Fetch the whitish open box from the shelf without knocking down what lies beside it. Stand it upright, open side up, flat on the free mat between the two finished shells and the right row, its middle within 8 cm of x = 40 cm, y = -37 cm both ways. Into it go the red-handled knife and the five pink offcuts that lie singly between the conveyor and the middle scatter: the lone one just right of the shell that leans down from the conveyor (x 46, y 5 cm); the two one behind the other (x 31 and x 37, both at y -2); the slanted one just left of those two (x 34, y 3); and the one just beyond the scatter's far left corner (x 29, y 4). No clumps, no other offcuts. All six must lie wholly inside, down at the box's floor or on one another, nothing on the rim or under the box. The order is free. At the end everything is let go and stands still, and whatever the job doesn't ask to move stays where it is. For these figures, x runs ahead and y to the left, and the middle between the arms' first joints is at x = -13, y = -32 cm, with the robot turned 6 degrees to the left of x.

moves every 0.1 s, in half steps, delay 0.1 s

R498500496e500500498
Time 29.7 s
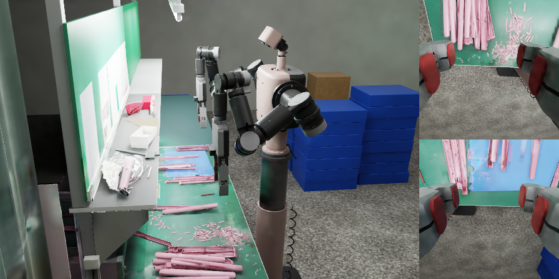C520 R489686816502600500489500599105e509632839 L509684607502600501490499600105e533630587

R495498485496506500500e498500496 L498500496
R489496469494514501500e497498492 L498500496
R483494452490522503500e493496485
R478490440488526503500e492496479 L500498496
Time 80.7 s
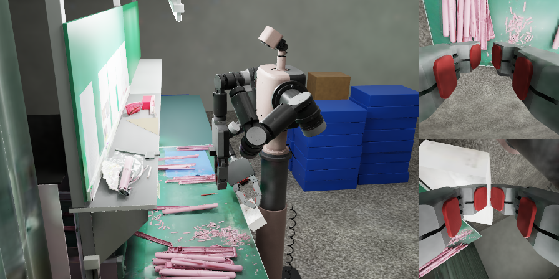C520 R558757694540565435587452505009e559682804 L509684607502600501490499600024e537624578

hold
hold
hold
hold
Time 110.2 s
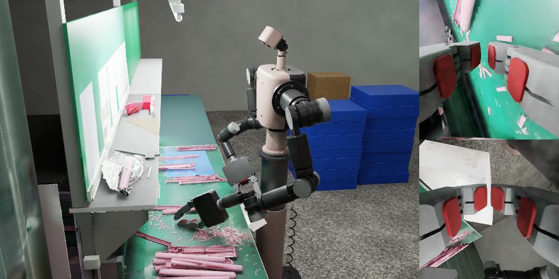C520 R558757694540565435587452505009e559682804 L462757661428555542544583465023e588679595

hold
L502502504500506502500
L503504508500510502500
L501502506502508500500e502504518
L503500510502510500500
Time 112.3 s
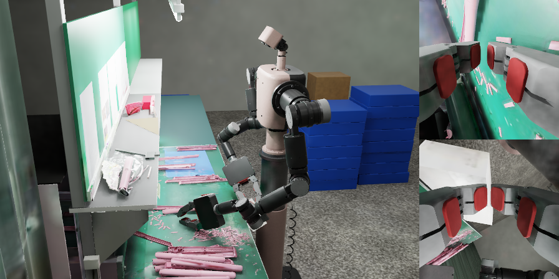C520 R558757694540565435587452505009e559682804 L465757667437551559531586459022e585680601

L502500502
L502500504502504500500
L504500504502506500500
L502500502
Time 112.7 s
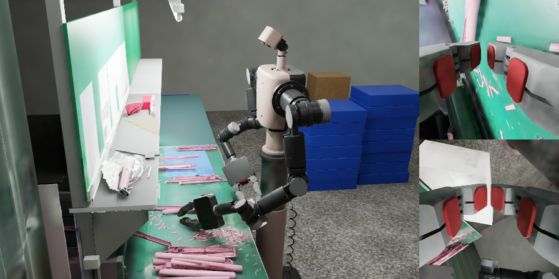C520 R558757694540565435587452505009e559682804 L466757668439550561529586458023e584680601

hold
hold
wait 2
L505502507500506500500
L511502511500512502500
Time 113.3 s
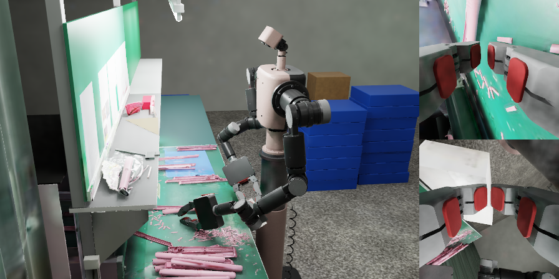C520 R558757694540565435587452505009e559682804 L466757668440550563528586458022e583680601

L509500511502512502500
L509502509502512500500
L509500509500512500500
L511500511500512500500
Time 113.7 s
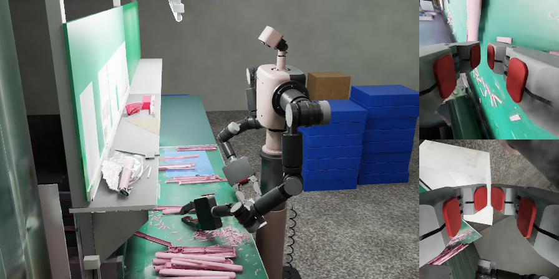C520 R558757694540565435587452505009e559682804 L469757671446549568523587456023e578679600

L513500511500512500500
L513500511500512500500
L517502512500514500500
L515500511500514500500
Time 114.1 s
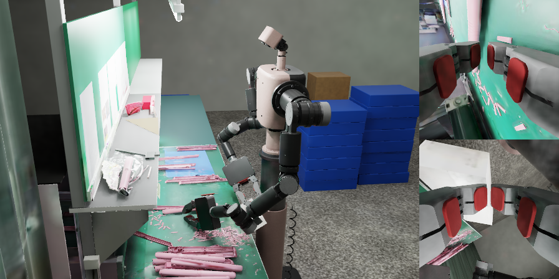C520 R558757694540565435587452505009e559682804 L471757673452549573520587455023e574677599

L517500512500512500500
L521500512500514500500
L523500512500514500500
L521500512500512500500
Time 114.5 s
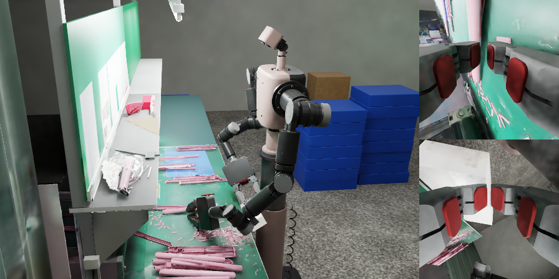C520 R558757694540565435587452505009e559682804 L476757677461549578514587453023e568675598

L515502510500508500500
L513500507500508500500
L523500510500512500500
L515500508500508500500
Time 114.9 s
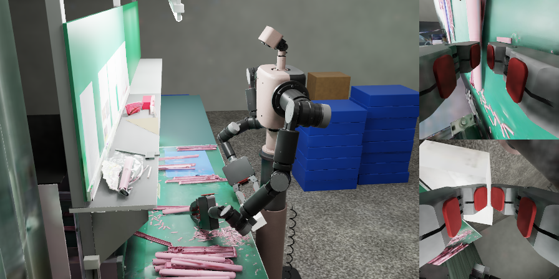C520 R558757694540565435587452505009e559682804 L480757679467548581510587452023e565674597

L514500505500506500500
L523500508500510500500
L519500508500508500500
L520502506500508500500
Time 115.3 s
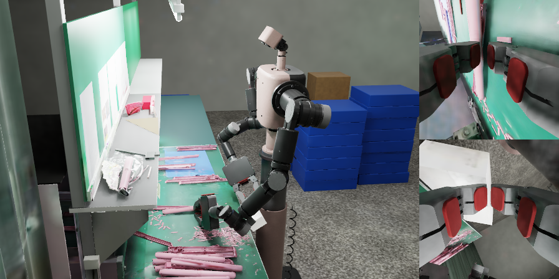C520 R558757694540565435587452505009e559682804 L484757681472548583507587452023e563673597

L525500508500510500500
L523500508500508500500
L516502504
L518502504500504500500
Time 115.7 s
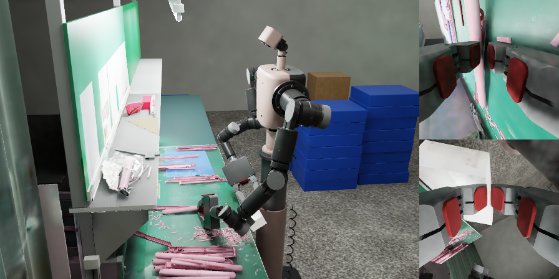C520 R558757694540565435587452505009e559682804 L489757682477548585504587451023e562672597

L525500506500508500500
L527500507500508500500
L518500504
L518502504500504500500
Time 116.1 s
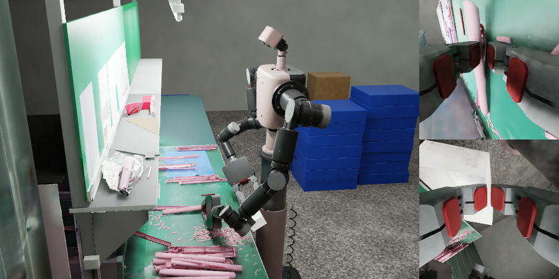C520 R558757694540565435587452505009e559682804 L493757684481548586501587451023e562672596

L524502504500506500500
L528502505500506500500
L520502504
L518502504498506500500
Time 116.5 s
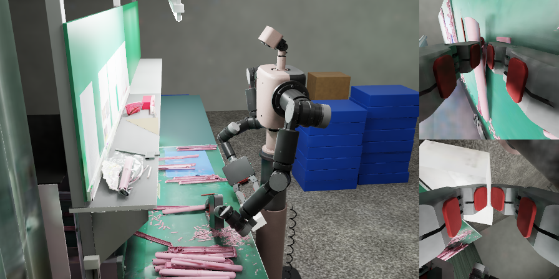C520 R558757694540565435587452505009e559682804 L498757685484548586499587451023e564673595

L526502504498508500500
L528500503500506500500
L518500502
L518502502500504498500
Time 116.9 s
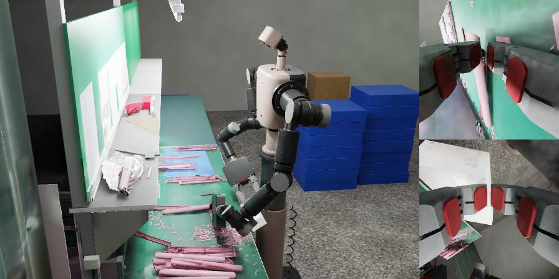C520 R558757694540565435587452505009e559682804 L503757685488548587497587451023e565673595

L526502503500508498500
L526500503500508500500
L518500502
L518502502500506500500
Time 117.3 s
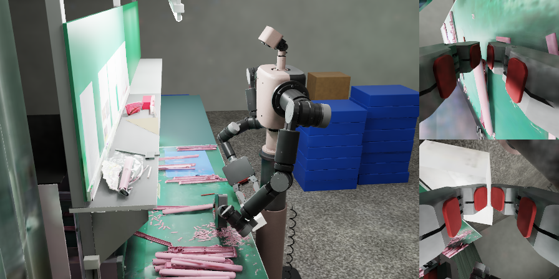C520 R558757694540565435587452505009e559682804 L507757686492548587495587451023e565673594

L526502503500508500500
L528500503500508500500
L518500502
L518502500500504500500
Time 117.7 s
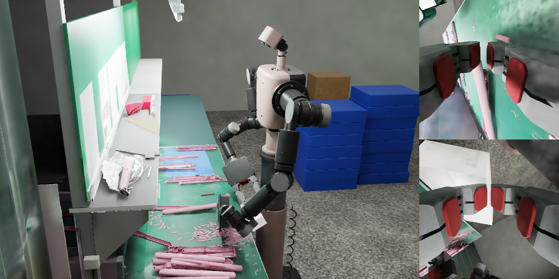C520 R558757694540565435587452505009e559682804 L512757687496548588492587452023e565673594

L526502501500506500500
L528502501500508500500
L518500500
L518500500500504500500
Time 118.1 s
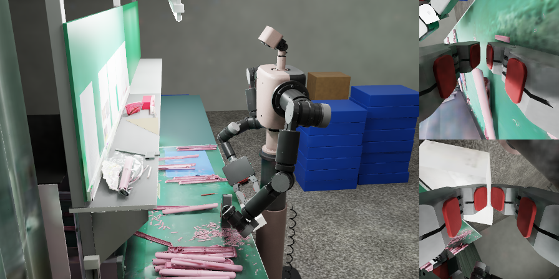C520 R558757694540565435587452505009e559682804 L517757687500548588490587452023e566673593

L526500501500506500500
L528502499498508500500
L518502498
L518500500500504498500
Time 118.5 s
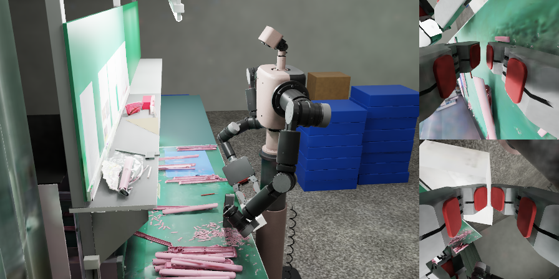C520 R558757694540565435587452505009e559682804 L521757687503548587488587452022e567673592

L526502499500506498500
L528500497500506500500
L518500498
L518502498500504500500
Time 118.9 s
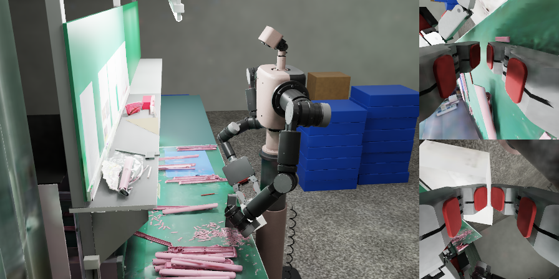C520 R558757694540565435587452505009e559682804 L526757686507548587487587453023e568673591

L524500498
L528500497500504500500
L520502498
L516502498500504500500
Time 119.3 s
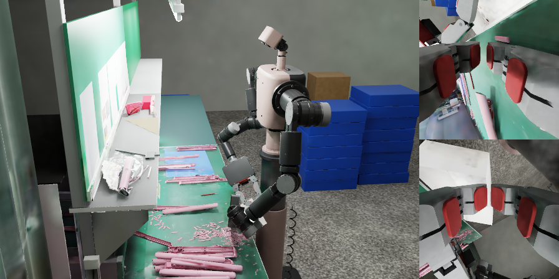C520 R558757694540565435587452505009e559682804 L531757686509548587485587453023e571673590

L524500496
L528500497500504500500
L520502496
L517502496
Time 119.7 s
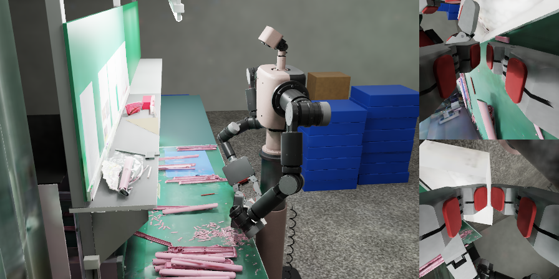C520 R558757694540565435587452505009e559682804 L535757685512548587484587454022e573673589

L524500496500502500500
L529502495500504498500
L516500498
L510500497
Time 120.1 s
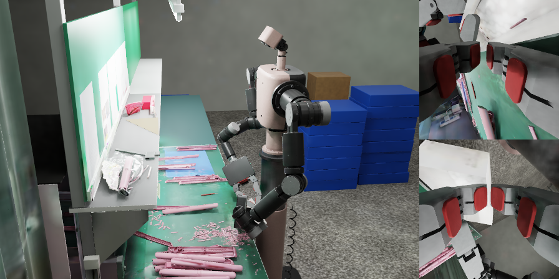C520 R558757694540565435587452505009e559682804 L540757685513548587483587454023e575673588

L514502497
L508488499
L500476498
L498474500
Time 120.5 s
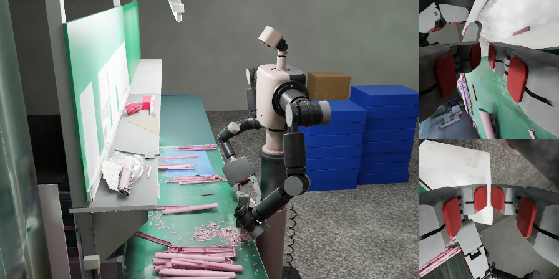C520 R558757694540565435587452505009e559682804 L542755684514548587483587454024e577673586

L498474500
L498474500
L498474500
L498472500
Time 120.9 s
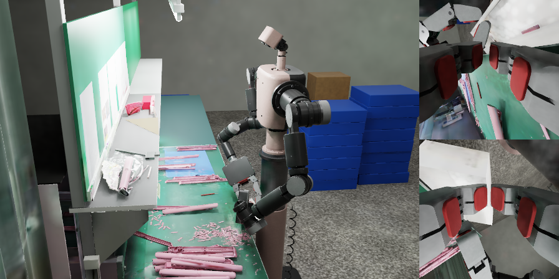C520 R558757694540565435587452505009e559682804 L542750684514548587483587454020e579672584

L498474498
L496476500
L492476499
L490474499
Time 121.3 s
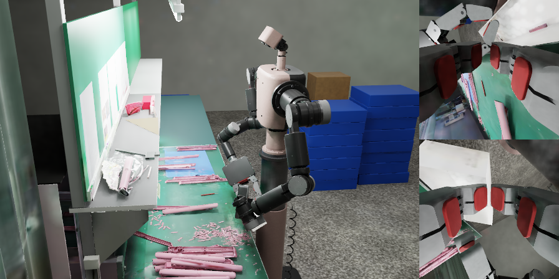C520 R558757694540565435587452505009e559682804 L541744684514548586483587454021e580670581

L490474499
L492474499
L492474501
L490474501
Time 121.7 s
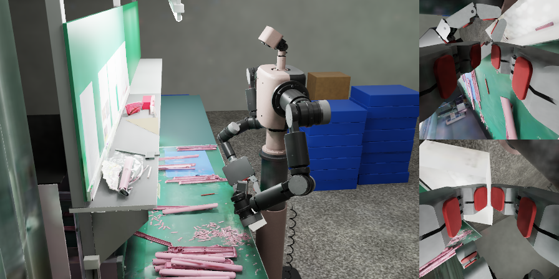C520 R558757694540565435587452505009e559682804 L540739684515548586484587454023e580669580

L490474499
L494482499
L498494500
hold
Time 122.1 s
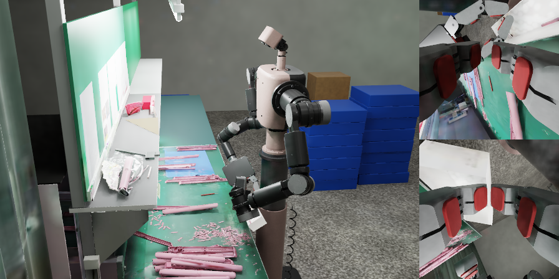C520 R558757694540565435587452505009e559682804 L538734684514548586484587454023e579668578

hold
hold
hold
hold
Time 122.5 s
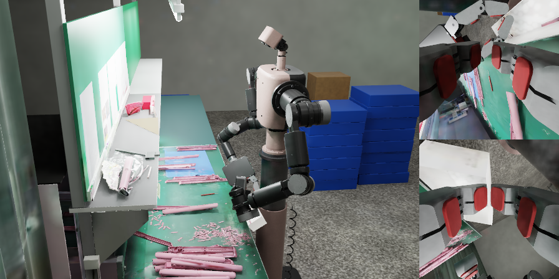C520 R558757694540565435587452505009e559682804 L538734684514548586484587454024e579668578

hold
hold
hold
hold
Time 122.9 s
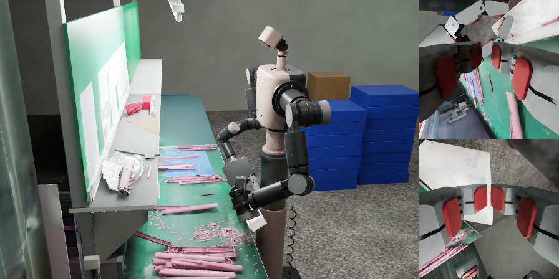C520 R558757694540565435587452505009e559682804 L538734684514548586484587454023e579668578

hold
hold
hold
hold
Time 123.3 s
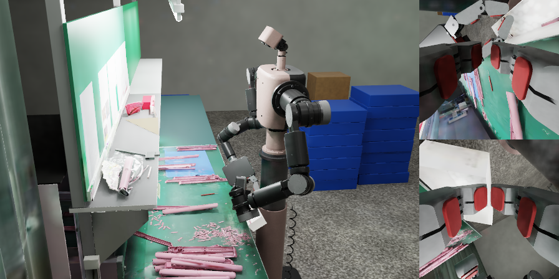C520 R558757694540565435587452505009e559682804 L538734684514548586484587454023e579668578

hold
hold
hold
hold
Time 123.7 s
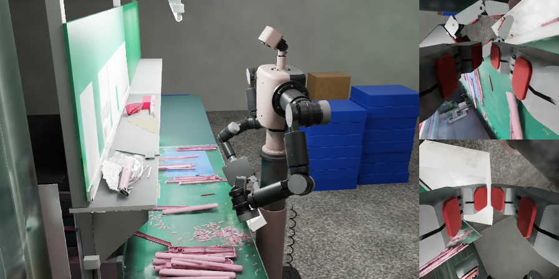C520 R558757694540565435587452505009e559682804 L538734684514548586484587454021e579668578

hold
hold
hold
hold
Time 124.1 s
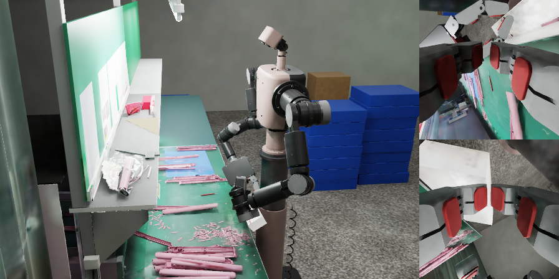C520 R558757694540565435587452505009e559682804 L538734684514548586484587454022e579668578

hold
hold
hold
hold
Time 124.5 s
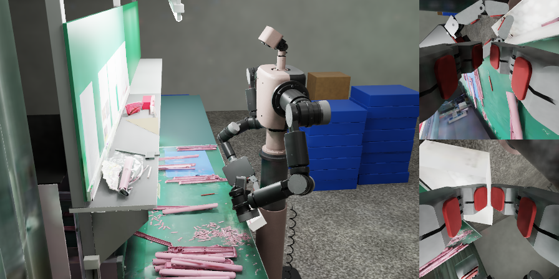C520 R558757694540565435587452505009e559682804 L538734684514548586484587454021e579668578

hold
hold
hold
hold
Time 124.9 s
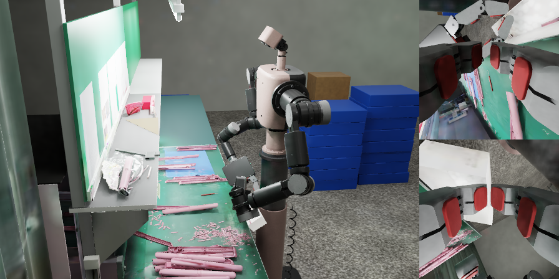C520 R558757694540565435587452505009e559682804 L538734684514548586484587454021e579668578

hold
hold
hold
hold
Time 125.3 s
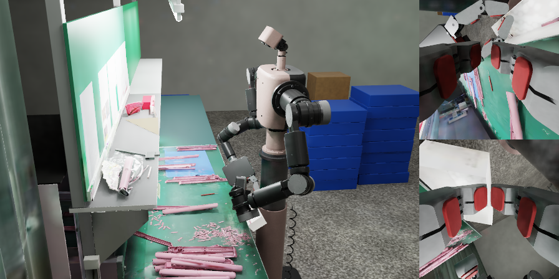C520 R558757694540565435587452505009e559682804 L538734684514548586484587454023e579668578

hold
hold
hold
hold
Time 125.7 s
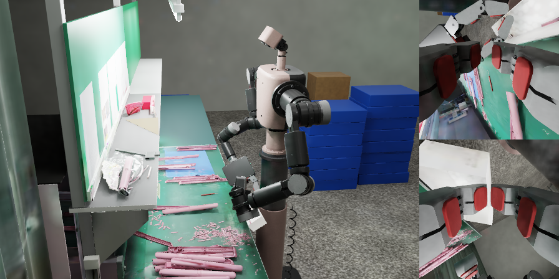C520 R558757694540565435587452505009e559682804 L538734684514548586484587454024e579668578

hold
hold
hold
hold
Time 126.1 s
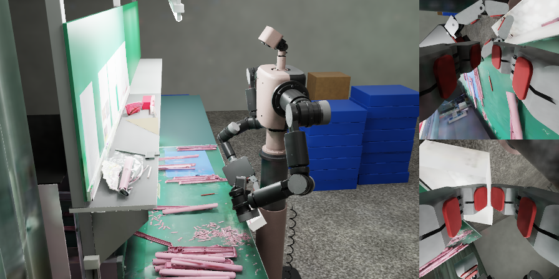C520 R558757694540565435587452505009e559682804 L538734684514548586484587454024e579668578

hold
hold
hold
hold
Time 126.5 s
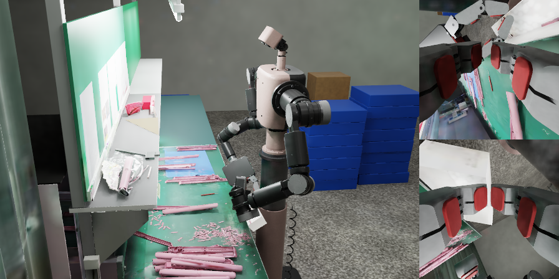C520 R558757694540565435587452505009e559682804 L538734684514548586484587454023e579668578

hold
hold
hold
hold
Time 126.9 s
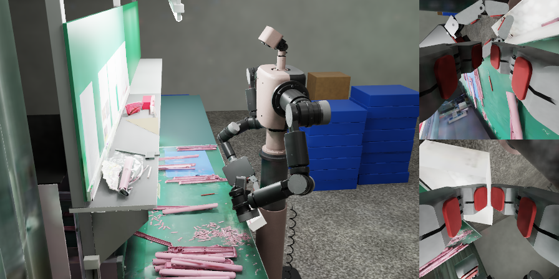C520 R558757694540565435587452505009e559682804 L538734684514548586484587454023e579668578

hold
hold
hold
hold
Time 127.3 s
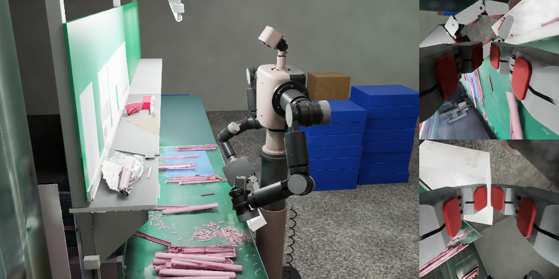C520 R558757694540565435587452505009e559682804 L538734684514548586484587454020e579668578

hold
hold
hold
hold
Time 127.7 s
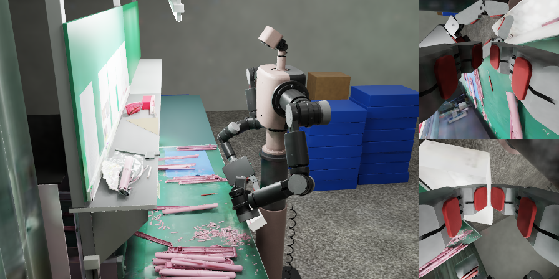C520 R558757694540565435587452505009e559682804 L538734684514548586484587454021e579668578

hold
hold
hold
hold
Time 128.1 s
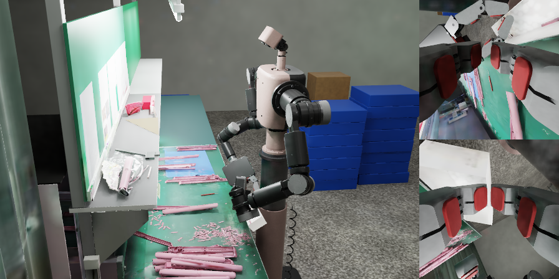C520 R558757694540565435587452505009e559682804 L538734684514548586484587454021e579668578

hold
hold
hold
hold
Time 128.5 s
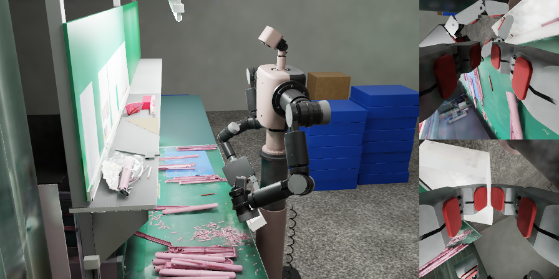C520 R558757694540565435587452505009e559682804 L538734684514548586484587454022e579668578

hold
hold
hold
hold
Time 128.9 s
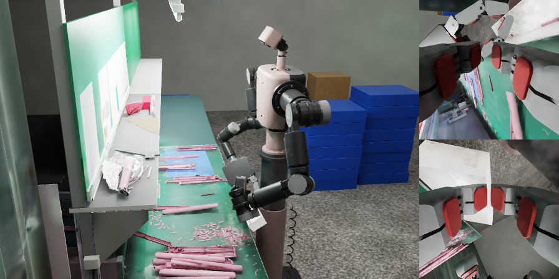C520 R558757694540565435587452505009e559682804 L538734684514548586484587454023e579668578

hold
hold
hold
hold
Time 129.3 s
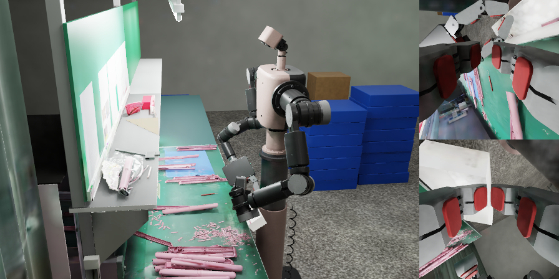C520 R558757694540565435587452505009e559682804 L538734684514548586484587454024e579668578

hold
hold
hold
hold
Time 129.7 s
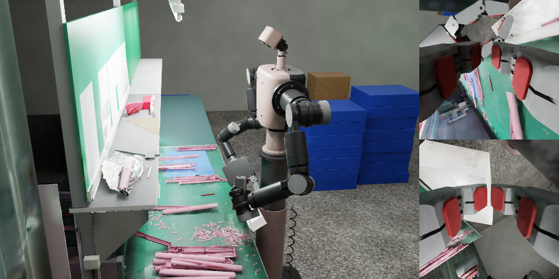C520 R558757694540565435587452505009e559682804 L538734684514548586484587454023e579668578

hold
hold
hold
hold
